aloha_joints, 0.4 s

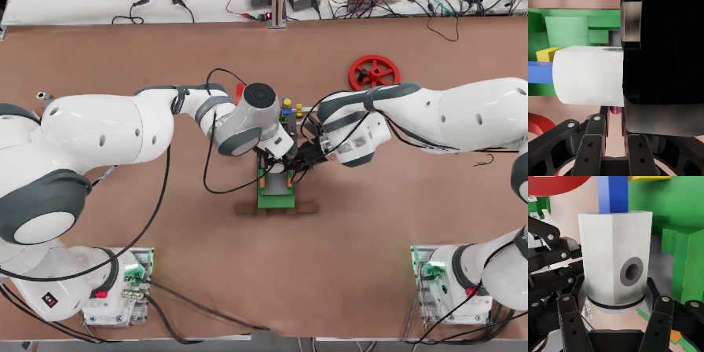R joints 34 20 20 -130 109 149 -48, 307 14 113, -9 81 -58, -8 -59 -80, 60. L joints -45 18 -9 -121 3 138 33, 334 55 115, -1 1 -100, -100 -1 1, 13. Camera -47 30 1042, 33 2 -94, -1 -100 -3
[-0.793, 0.310, -0.152, -2.112, 0.053, 2.413, 0.573, 0.15, 0.586, 0.357, 0.341, -2.262, 1.897, 2.595, -0.833, 0.69]

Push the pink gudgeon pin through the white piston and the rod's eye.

[-0.798, 0.304, -0.152, -2.105, 0.063, 2.405, 0.562, 0.32, 0.589, 0.346, 0.346, -2.265, 1.884, 2.602, -0.806, 0.22]
